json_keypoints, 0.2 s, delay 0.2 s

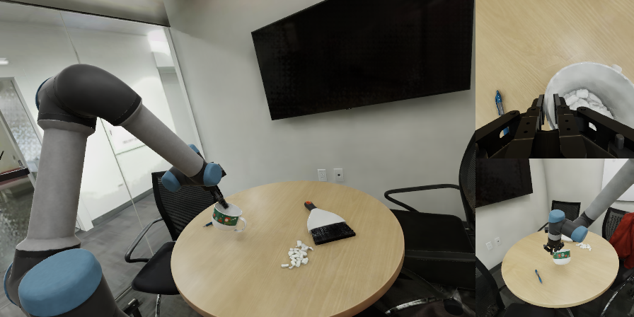R 600 103 134, 28 -14 -95, -66 -75 -8, 12. Camera -92 -518 559, 79 56 -25, 52 -83 -23
{"arm": {"points": [566.5, 119.7, 248.0, 610.6, 114.4, 135.4, 589.8, 90.7, 132.8]}}

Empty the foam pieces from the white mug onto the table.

{"arm": {"points": [567.6, 35.7, 252.6, 564.2, 78.3, 140.0, 550.1, 64.4, 136.9]}}
